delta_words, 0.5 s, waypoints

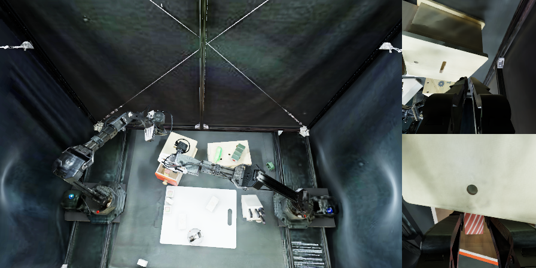R -155 1182 381, -29 94 16, 88 33 -35, 25. L -176 1087 531, 67 75 0, -1 2 100, 0. Camera 1256, 1 90 44, 100 -1 0

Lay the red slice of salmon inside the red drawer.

R left 5 down 18 tipaway 4 cw 1 tipright 2 close 14 L right 0 tipaway 0
